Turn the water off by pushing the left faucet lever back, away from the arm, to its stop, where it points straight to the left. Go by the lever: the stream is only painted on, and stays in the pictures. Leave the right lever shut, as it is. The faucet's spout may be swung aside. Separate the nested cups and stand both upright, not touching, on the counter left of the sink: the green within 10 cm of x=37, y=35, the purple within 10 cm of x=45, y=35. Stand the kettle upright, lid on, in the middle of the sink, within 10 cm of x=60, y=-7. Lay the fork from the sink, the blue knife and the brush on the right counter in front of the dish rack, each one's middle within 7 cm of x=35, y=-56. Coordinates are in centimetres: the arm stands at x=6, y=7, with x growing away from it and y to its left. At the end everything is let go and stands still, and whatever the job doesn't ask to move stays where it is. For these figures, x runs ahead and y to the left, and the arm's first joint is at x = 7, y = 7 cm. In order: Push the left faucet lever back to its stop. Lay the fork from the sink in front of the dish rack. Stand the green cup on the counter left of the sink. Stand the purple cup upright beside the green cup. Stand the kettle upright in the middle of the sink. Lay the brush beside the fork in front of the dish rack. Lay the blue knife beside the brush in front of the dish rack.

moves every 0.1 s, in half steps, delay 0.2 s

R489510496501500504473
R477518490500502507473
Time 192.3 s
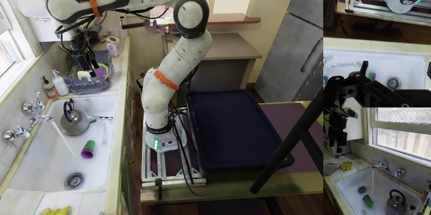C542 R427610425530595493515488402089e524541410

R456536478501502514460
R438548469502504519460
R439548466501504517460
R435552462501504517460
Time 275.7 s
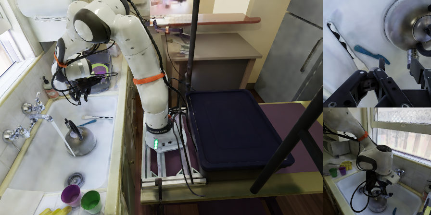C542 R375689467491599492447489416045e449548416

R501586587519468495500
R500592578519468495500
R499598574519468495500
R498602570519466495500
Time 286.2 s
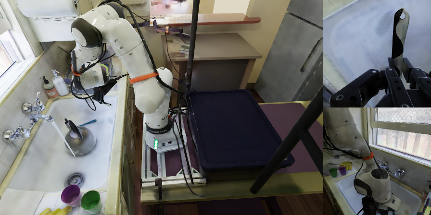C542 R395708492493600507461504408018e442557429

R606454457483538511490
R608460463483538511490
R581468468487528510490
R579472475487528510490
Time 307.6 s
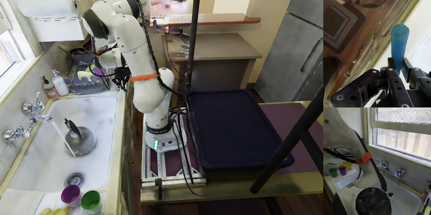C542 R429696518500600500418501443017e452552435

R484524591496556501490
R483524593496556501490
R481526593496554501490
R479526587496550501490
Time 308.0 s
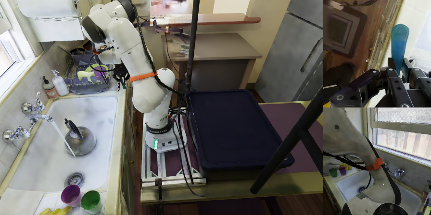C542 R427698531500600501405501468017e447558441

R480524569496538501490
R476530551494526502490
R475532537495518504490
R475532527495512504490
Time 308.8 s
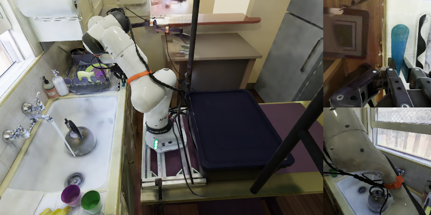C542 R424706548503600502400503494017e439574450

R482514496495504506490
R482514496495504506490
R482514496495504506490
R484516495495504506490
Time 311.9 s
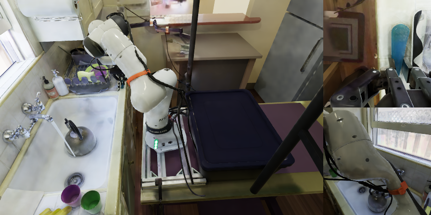C542 R421711549500600499400500496017e438578453

hold
R500498497500500500516
R500498497500500500516
R500498497500500500516
R500498497500500500509
hold
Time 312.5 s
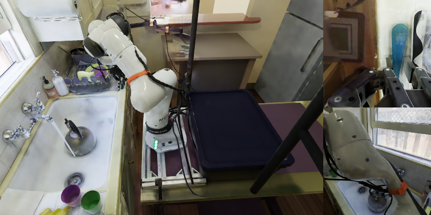C542 R421711549500600499400500496029e438578453

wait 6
R502490496
R502480496
R503452498
R504430499
R516406505500500497534
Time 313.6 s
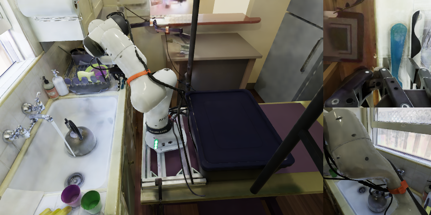C542 R420709549499600499400499496033e438577452

R529394508499500496534
R535406509501500494540
R536422508501500494540
R528454501501500494536
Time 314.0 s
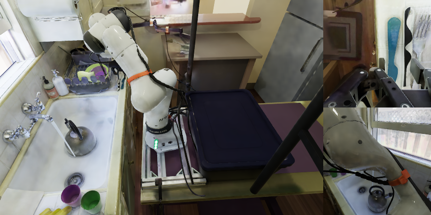C542 R421697551497600499400497496049e441572450

R520478497501500492527
R519492498501502492518
R520494500501502492509
R518494501501502492500
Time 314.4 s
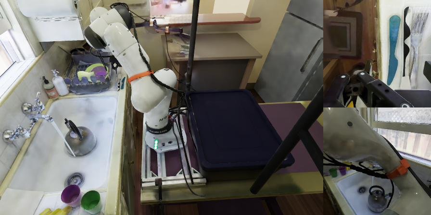C542 R423690551497600498400497495084e444567449

R518494501501502492500
R517494502502502493500
R517494502502502493500
R517494502502502493500
R517494502502502493500
R517494502502502493500
R514494502501502494500
R510496503
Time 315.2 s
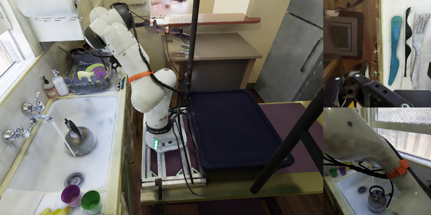C542 R424690551498600498400498495089e444567449

R504496502
hold
hold
hold
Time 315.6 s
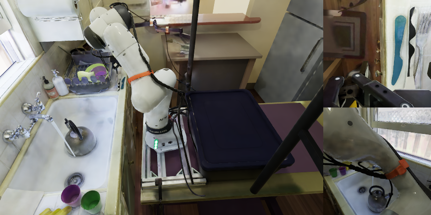C542 R425690551500600499400500495089e443567448

hold
hold
hold
hold
hold
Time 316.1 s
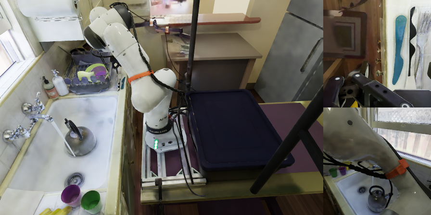C542 R425689551500600499400500496089e443567448

hold
hold
hold
hold
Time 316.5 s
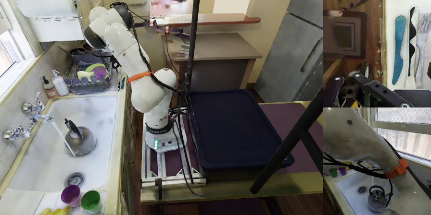C542 R425689551500600499400500496089e443567448

done
